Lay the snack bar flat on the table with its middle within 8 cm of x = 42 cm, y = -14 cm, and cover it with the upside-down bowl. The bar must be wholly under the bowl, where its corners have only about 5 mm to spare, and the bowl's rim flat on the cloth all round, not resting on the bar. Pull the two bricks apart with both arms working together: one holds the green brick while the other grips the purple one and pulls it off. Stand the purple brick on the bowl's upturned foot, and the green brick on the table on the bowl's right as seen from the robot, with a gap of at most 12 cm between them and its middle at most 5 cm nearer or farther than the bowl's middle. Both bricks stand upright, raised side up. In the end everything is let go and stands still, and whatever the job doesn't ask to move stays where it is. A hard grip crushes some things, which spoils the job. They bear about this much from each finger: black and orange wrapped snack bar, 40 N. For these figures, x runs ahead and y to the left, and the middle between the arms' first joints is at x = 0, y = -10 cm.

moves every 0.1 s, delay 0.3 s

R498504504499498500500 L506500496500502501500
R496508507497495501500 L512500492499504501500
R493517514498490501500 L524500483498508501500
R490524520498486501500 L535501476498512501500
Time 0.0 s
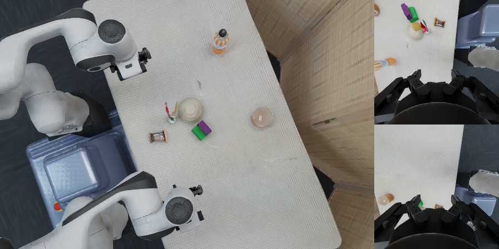C583 R497800224501600502408502461085e387717177 L450799339501600500407501463085e340716294

R489528521499485500500 L539503474497514501500
R487531522499484500500 L544504472496515501500
R486531523500483500500 L545505472496516501500
R485532523500482500500 L547504472496516501500
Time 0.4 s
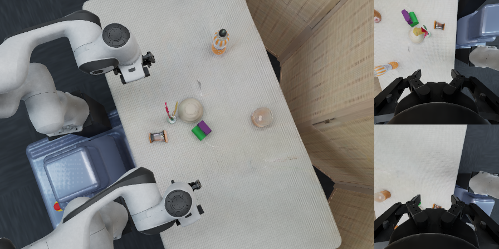C583 R495803228500600500411500454085e388716177 L455798335502600500405502469085e342715296

R488525518500486500500 L537504479496513501500
R488525518501486501500 L538504478496513501500
R488526519501485501500 L540504476496514501500
R486529522501483501500 L544503473496515501500
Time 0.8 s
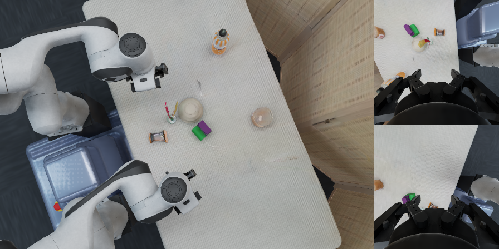C583 R492810234501600499419500441085e392714177 L466798327502600498402501483085e350711300

R487524518501487501500 L536504477496512501500
R487525519501486501500 L538505476496513501500
R487526520501485500500 L540505475496514501500
R486529523501483500500 L545505472496516501500
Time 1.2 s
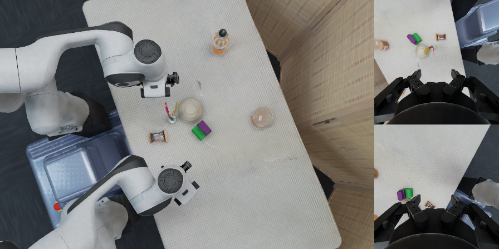C583 R490817239500600499428500430085e395713177 L476798321501600496400501495085e359709303

R487524518501487501500 L537505478496512501500
R486526518501487501500 L538511477496513501500
R486526519501486501500 L538516477496514502500
R485529522501484501500 L542519474495516502500
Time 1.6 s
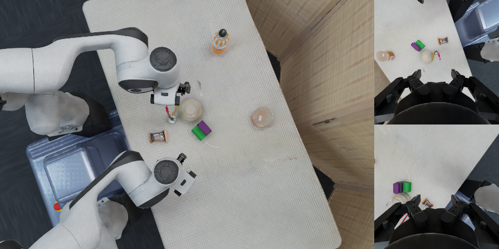C583 R487823245501600499439500421085e400712179 L485798314500600494400501508085e368708305

R487524517501487501500 L534517478496512501500
R487525518501486502500 L533524479496512501500
R487527519501485502500 L531531481496513501500
R485529522501484501500 L531538480495515501500
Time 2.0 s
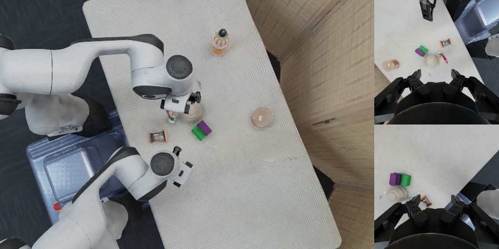C583 R484829251501600499450500414085e405710182 L494801308498600492402500520085e379708306

R487525517501487501500 L525532484496512501500
R486526518500487501500 L523535485496513502500
R486526519501486501500 L523538486496514502500
R486529521501484501500 L524543484496515501500
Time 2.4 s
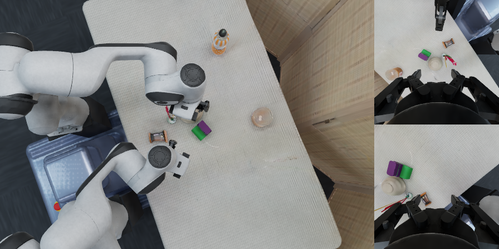C583 R481835256501600499462500408085e410709186 L501808304496599490405500532085e389710307

R488524517500487502500 L520535487496512501500
R487525517500487502500 L520538486496512501500
R488525520500485502500 L521539486496514501500
R488527524500483501500 L523543484495515501500
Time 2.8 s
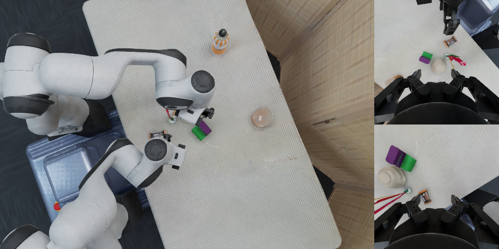C583 R478842262502600500475500403085e416708191 L506818301494599489410499543085e398712308

R490522520500487501500 L520536486496512501500
R490524521500487501500 L521539486496512502500
R491525521500486501500 L522539486496513501500
R492525522500485501500 L522539486497514501500
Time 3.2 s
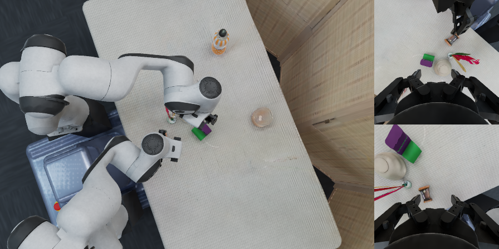C583 R474848267501600500488500401085e421708197 L510828298491599488416499554085e407716308

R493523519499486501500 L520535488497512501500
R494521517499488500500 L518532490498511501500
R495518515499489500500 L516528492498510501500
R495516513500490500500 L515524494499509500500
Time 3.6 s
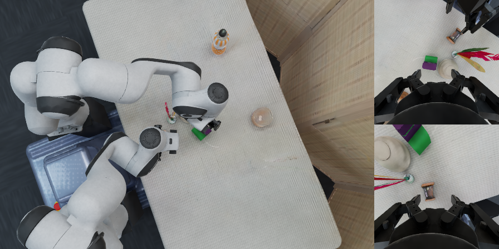C583 R471854272500600501500501400085e427709204 L514838295488598486422499563085e416720309

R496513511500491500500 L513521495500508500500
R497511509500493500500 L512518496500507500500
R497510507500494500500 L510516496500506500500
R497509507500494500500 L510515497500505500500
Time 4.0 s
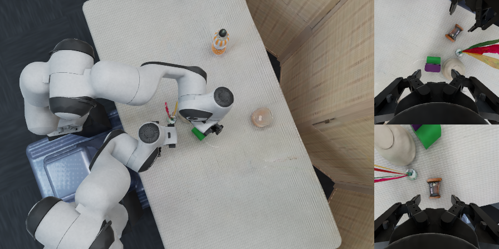C583 R470859276500600500509500400085e431711209 L517845292486598485427500569085e422725309

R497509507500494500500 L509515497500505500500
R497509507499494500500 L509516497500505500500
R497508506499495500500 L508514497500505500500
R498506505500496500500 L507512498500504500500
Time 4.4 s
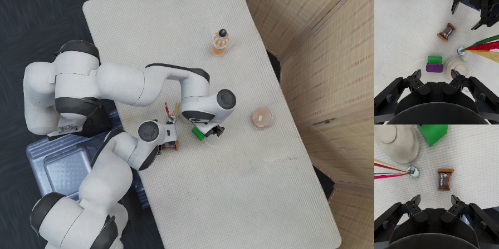C583 R469861278500600501513501401085e432712212 L519848292485598486430500571085e425727309

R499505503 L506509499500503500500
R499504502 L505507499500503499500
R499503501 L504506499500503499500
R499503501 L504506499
